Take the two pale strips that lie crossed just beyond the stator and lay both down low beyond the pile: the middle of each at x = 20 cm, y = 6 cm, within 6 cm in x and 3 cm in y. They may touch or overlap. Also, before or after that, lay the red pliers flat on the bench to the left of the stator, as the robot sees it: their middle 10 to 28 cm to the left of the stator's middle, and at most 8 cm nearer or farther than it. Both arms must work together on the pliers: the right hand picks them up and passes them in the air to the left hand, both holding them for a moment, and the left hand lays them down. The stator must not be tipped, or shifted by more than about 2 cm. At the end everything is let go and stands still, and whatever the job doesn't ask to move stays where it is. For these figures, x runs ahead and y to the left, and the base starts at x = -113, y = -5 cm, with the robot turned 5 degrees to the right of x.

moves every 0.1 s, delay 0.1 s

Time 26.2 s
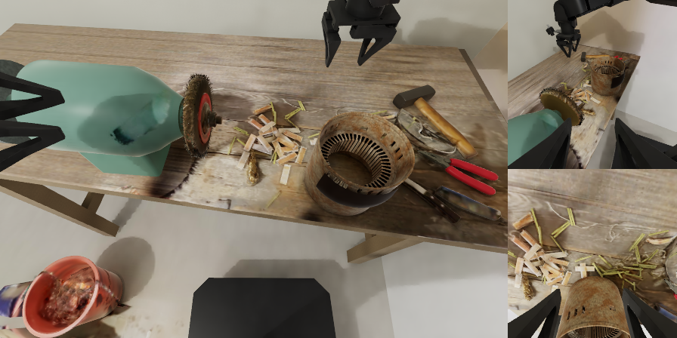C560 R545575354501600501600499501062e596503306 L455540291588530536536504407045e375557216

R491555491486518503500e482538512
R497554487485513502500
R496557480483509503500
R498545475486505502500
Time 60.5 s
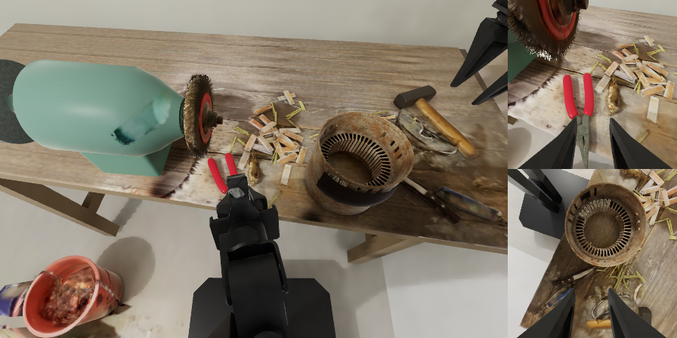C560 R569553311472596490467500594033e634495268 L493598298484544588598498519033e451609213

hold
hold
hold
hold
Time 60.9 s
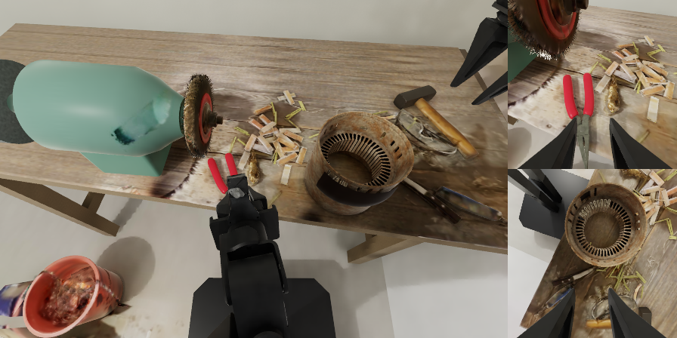C560 R569553311472596490467500594033e634495268 L493598298484544588598498519033e451609213

hold
hold
hold
hold
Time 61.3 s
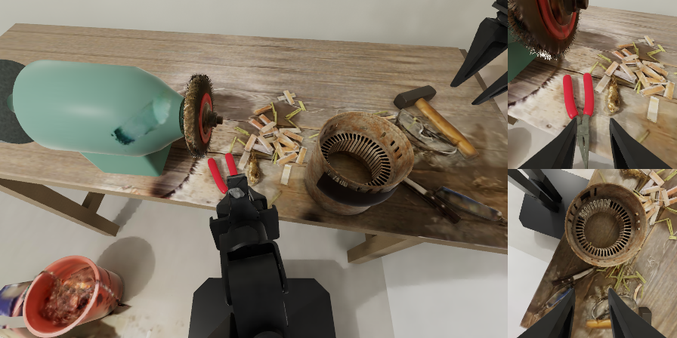C560 R569553311472596490467500594033e634495268 L493598298484544588598498519033e451609213

done
